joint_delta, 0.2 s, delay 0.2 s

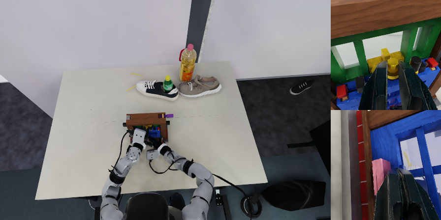R joints -58 -35 79 20 0 0 -19, 389 24 62, 69 69 -20, 37 -10 92, 0. L joints -42 22 -18 -15 -45 53 25, 403 30 161, 91 -33 -27, -35 -94 -2, 10. Camera 36 -40 1035, 47 -3 -88, -5 -100 1

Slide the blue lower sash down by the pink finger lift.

R497496502491507509517500 L503501494507504489494490
